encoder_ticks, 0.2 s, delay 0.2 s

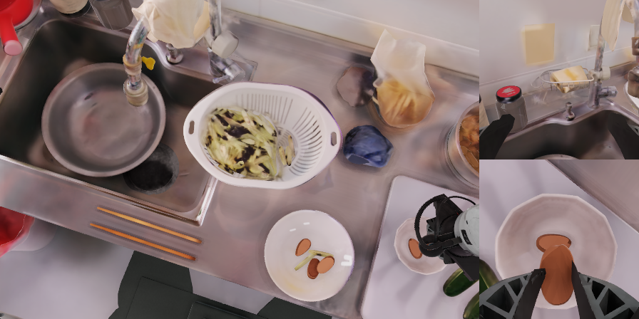R joints -130 47 91 -103 20 -14 40, 363 -354 101, 0 0 -100, 82 57 0, 26. L joints 108 -47 -148 -86 -25 23 -81, 365 499 281, 83 -49 -26, -51 -86 -1, 82. Camera 173 -25 937, 27 9 -96, 31 -95 0
572,2585,3078,879,2277,1884,2498,26,3275,1515,366,1067,1769,2312,1123,82

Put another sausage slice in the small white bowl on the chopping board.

508,2596,3100,894,2154,1825,2431,20,3275,1515,366,1067,1769,2312,1123,82
